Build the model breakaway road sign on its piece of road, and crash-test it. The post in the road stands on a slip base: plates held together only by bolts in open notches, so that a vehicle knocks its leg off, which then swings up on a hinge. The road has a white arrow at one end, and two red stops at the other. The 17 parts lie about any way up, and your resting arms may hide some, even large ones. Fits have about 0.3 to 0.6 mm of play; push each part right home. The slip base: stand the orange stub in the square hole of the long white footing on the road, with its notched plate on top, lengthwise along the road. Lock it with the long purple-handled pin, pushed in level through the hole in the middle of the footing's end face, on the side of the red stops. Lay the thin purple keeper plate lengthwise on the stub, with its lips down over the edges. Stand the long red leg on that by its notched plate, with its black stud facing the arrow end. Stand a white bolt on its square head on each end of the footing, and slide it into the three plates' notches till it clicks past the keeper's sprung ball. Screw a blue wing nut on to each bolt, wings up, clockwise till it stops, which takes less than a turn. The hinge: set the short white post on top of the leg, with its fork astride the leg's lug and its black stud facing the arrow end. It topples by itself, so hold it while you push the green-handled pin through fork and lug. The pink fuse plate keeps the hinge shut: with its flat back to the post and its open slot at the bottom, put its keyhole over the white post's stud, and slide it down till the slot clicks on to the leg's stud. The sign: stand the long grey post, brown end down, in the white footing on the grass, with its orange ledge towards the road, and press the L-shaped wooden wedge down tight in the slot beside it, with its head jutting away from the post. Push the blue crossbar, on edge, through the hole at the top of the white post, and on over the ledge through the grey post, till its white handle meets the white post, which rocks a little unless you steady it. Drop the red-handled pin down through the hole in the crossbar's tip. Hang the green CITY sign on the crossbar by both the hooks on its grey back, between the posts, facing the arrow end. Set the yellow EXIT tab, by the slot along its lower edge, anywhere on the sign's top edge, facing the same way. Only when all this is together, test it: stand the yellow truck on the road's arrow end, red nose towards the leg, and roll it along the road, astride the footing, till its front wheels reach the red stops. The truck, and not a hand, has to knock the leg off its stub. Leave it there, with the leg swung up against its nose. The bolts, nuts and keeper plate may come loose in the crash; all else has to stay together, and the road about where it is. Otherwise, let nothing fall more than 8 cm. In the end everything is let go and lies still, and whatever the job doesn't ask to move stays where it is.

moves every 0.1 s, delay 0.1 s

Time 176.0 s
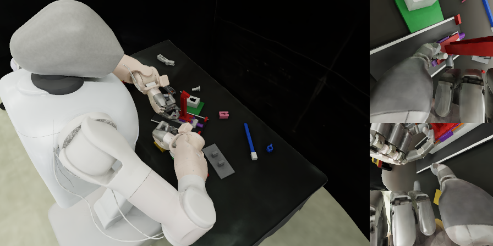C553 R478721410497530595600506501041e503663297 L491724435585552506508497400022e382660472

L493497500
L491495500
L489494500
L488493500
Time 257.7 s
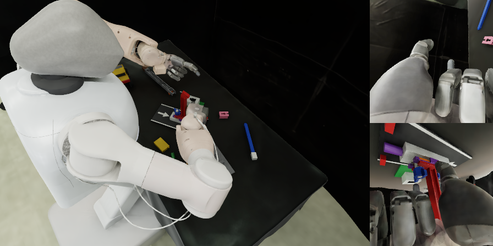C553 R503721425488591541445528421058e514650312 L510683456583511446520586548052e388633480

R498500501
hold
hold
hold
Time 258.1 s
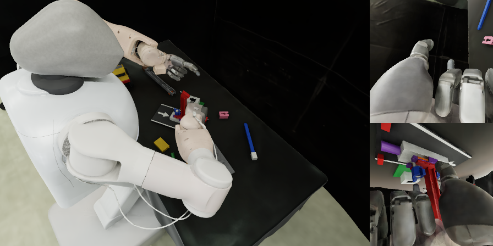C553 R503721425488591541445528421058e514651312 L510683456583511446520586548052e388633480

hold
R496501500
R491502500
R493507500
R498510500
R501509500
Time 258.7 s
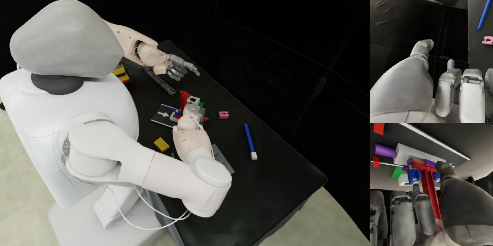C553 R500723425489591540445528421058e513652313 L510683456583511446520586548052e388633480

R500507501
R502504501
R504501501
R505500500
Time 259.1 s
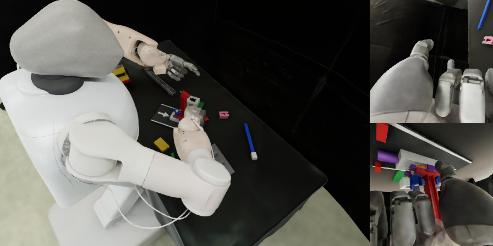C553 R501725425489591540445528421058e513653314 L510683456583511446520586548052e388633480

R506500499
R507500498
R507500497
R506500496
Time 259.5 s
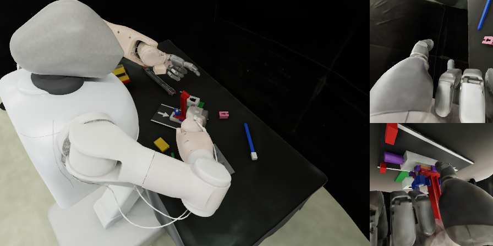C553 R504726424488591540445528421058e513652313 L510683456583511446520586548052e388633480

R506500496
R505500495
R505500494
R503500494
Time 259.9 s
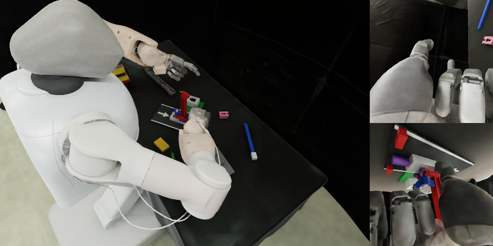C553 R506726422489591540445528421058e513652311 L510683456583511446520586548052e388633480

R502500493
R501500493e497502491
R501500493
R499501492
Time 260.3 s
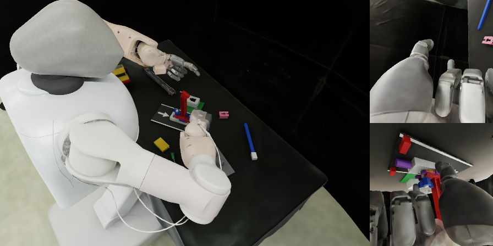C553 R507726420489591540445528421058e513652308 L510683456583511446520586548052e388633480

R498501492
R497501493
R497500494
R496500494
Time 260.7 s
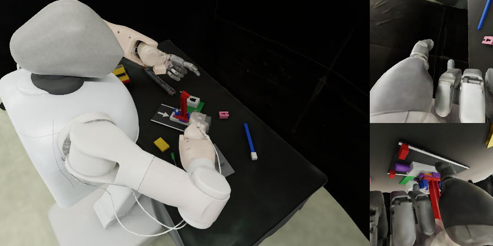C553 R506726417488591540445528421058e512651306 L510683456583511446520586548052e388633480

R495500494
R494501496
R494501497
R494500497
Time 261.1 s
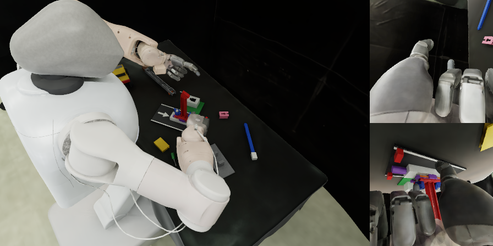C553 R504726414488591540445528421058e511651304 L510683456583511446520586548052e388633480

R494500498
R493500499
R493500500
R496500500
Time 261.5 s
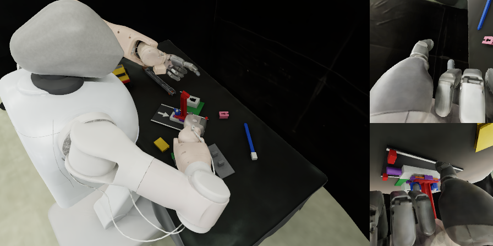C553 R501726414488591540445528421058e511651304 L510683456583511446520586548052e388633480

R497500501
R497500501
R497501501
R498501501
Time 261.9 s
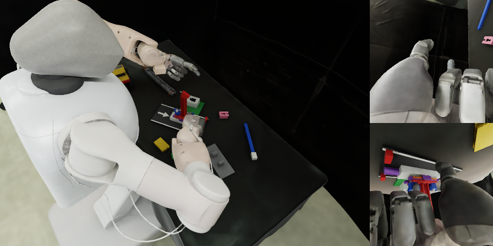C553 R500726414489591540445528421058e511651304 L510683456583511446520586548052e388633480

hold
R499500500
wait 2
R501500500
R503499499
R502499499
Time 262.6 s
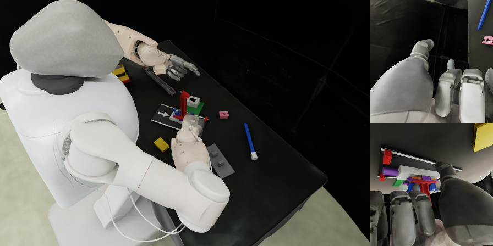C553 R499727414488591540445528421058e511652304 L510683456583511446520586548052e388633480

R502496500
R501493500
R501491499
R501491499
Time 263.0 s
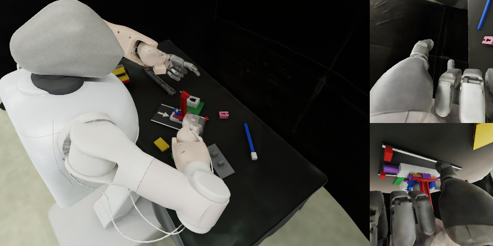C553 R500725414488591540445528421058e511651303 L510683456583511446520586548052e388633480

R501495500
Re498503497
Re498504497
hold
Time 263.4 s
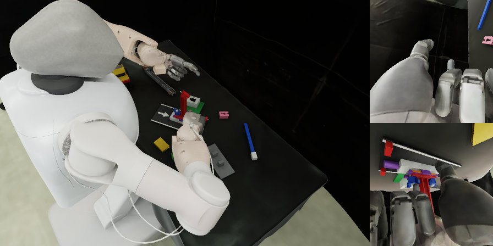C553 R500723414488591541445528421058e511651302 L510683456583511446520586548052e388633480

hold
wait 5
L501497499502503499500e501497500
L502489497508510499500e503488501
L503482496516518500500e506476500
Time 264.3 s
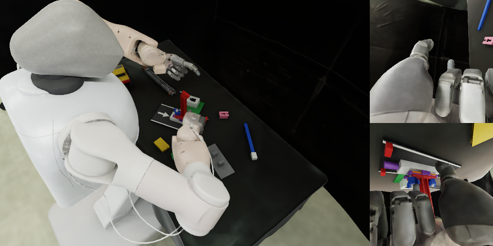C553 R500723414488591540445528421058e511651302 L511682456581512442522584549052e389631480

L499479499523524502500e507467499
L492481509529527507500e505460497
L484486523533525512500e503457495
L477487537534521515500e499458492
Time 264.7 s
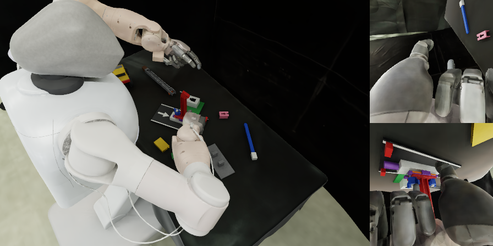C553 R500723414488591540445528421058e511651302 L508675458554543427538565566052e391617479

L473487546532515516500e496463491
L476486545527509514500e495471492
L484490530517504509500e497483495
L494496511506501503500e498493498
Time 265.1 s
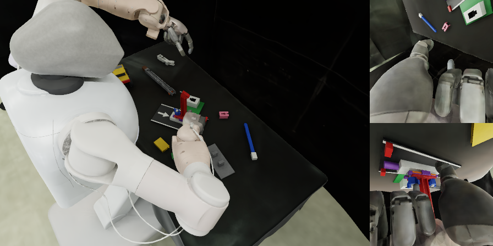C553 R500723414488591540445528421058e511651302 L498670476527580446541541581052e390604476

L499499502
hold
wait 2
L500504502501500501500e502501500
L499513511504501503500e506503500
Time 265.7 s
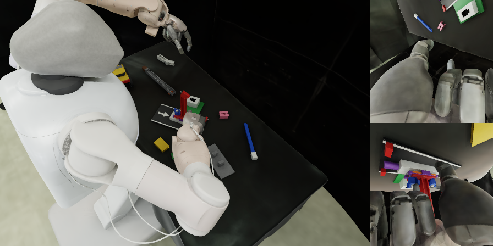C553 R500723414488591540445528421058e511651302 L497669478526582448541539582052e390602475

L497525523508501505500e511506501
L494537533512501507500e515509501
L491546541515503510500e520513500
L487551546518504513500e524517500
